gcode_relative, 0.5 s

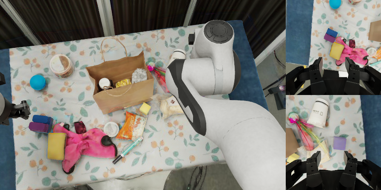R 525 -253 203, 2 -4 -100, -6 -100 3, 49. L 377 318 323, 0 0 -100, 26 -97 0, 48. Camera 203 -45 1143, 26 -1 -96, -6 -100 0

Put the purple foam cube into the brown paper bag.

T1 G91 G1 X-8.6 Y-29.7 Z-67.6 A1.7 B1.2 C-5.0 S48.6
